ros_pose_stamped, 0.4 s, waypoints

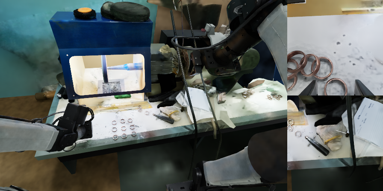R 277 -288 323, 48 2 -88, 1 -100 -1, 98. L 299 163 26, 66 2 -75, 3 -100 0, 36. Camera -84 -3 569, 72 -17 -68, -16 -98 8
right_pose: {position: {x: 0.2767, y: -0.2881, z: 0.3227}, orientation: {x: -0.969, y: -0.005, z: -0.247, w: 0.007}}
right_gripper: {position: 0.0982}
left_pose: {position: {x: 0.2993, y: 0.1633, z: 0.0265}, orientation: {x: -0.937, y: -0.016, z: -0.350, w: 0.004}}
left_gripper: {position: 0.0356}

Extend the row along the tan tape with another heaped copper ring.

right_pose: {position: {x: 0.2768, y: -0.2881, z: 0.3231}, orientation: {x: -0.969, y: -0.005, z: -0.248, w: 0.007}}
left_pose: {position: {x: 0.2973, y: 0.1636, z: 0.0145}, orientation: {x: -0.941, y: -0.013, z: -0.339, w: 0.010}}
left_gripper: {position: 0.0366}
